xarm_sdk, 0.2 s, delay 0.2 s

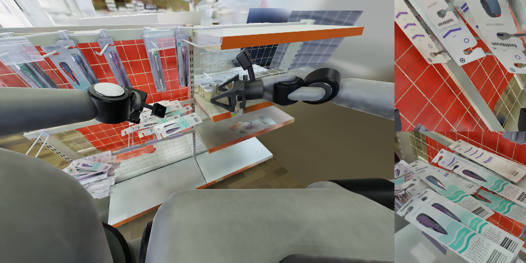R 435 -11 1021, 36 88 -31, 93 -38 0, 89. L 449 304 944, 57 35 -74, -82 19 -54, 70. Base. Camera 64 61 1222, 69 0 -72, -1 -100 0
right.set_servo_cartesian([435.3, -11.5, 1020.7, -179.5, -71.8, 67.3])
right.set_gripper_position(840)
left.set_servo_cartesian([448.5, 304.5, 943.5, -144.1, 23.2, -86.8])
left.set_gripper_position(661)
base.move(0.0, 0.0, 0.0)

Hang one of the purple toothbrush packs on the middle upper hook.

right.set_servo_cartesian([435.3, -11.4, 1020.7, -179.7, -71.8, 67.5])
left.set_servo_cartesian([452.3, 258.3, 924.3, -150.1, 10.3, -82.3])
left.set_gripper_position(675)
